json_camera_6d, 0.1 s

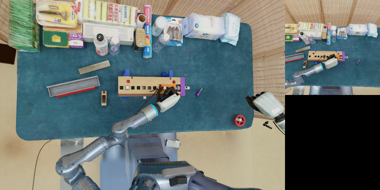R 524 35 829, -36 5 93, -64 -74 -21, 0, tips -12 101 102, -34 107 135, -40 78 98, -55 78 85, -68 79 71. L 107 -37 815, -12 -72 68, 98 1 19, 13, tips -7 100 110, 11 112 144, 17 79 86, 33 80 75, 51 81 71. Camera 948, 20 -4 -98
{"right": {"position": [0.524, 0.035, 0.829], "rotation": [-0.678, 0.672, -0.297, -0.641, -0.739, -0.207], "gripper": 0.000, "thumb": [-0.012, 0.101, 0.102], "index": [-0.034, 0.107, 0.135], "middle": [-0.040, 0.078, 0.098], "ring": [-0.055, 0.078, 0.085], "little": [-0.068, 0.079, 0.071]}, "left": {"position": [0.107, -0.037, 0.815], "rotation": [0.140, -0.692, -0.708, 0.982, 0.008, 0.187], "gripper": 0.013, "thumb": [-0.007, 0.100, 0.110], "index": [0.011, 0.112, 0.144], "middle": [0.017, 0.079, 0.086], "ring": [0.033, 0.080, 0.075], "little": [0.051, 0.081, 0.071]}}

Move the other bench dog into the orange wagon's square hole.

{"right": {"position": [0.524, 0.035, 0.829], "rotation": [-0.678, 0.673, -0.296, -0.642, -0.738, -0.207], "gripper": 0.000, "thumb": [-0.013, 0.101, 0.103], "index": [-0.034, 0.106, 0.135], "middle": [-0.040, 0.078, 0.098], "ring": [-0.055, 0.078, 0.085], "little": [-0.068, 0.079, 0.071]}, "left": {"position": [0.102, -0.036, 0.823], "rotation": [0.140, -0.707, -0.694, 0.980, -0.001, 0.198], "gripper": 0.000, "thumb": [-0.007, 0.100, 0.111], "index": [0.011, 0.111, 0.143], "middle": [0.017, 0.079, 0.086], "ring": [0.033, 0.080, 0.075], "little": [0.051, 0.081, 0.070]}}
